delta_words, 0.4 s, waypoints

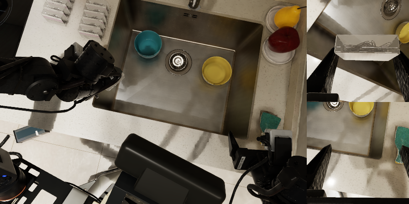R 237 551 -1, 4 71 70, 100 0 -6, 89. L -122 600 159, 24 91 33, 80 -38 46, 68. Camera 903, 0 99 16, 100 0 0

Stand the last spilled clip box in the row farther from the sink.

R right 0 tipaway 0 L left 121 down 10 away 89 tipaway 19 cw 15 tipleft 12 close 13
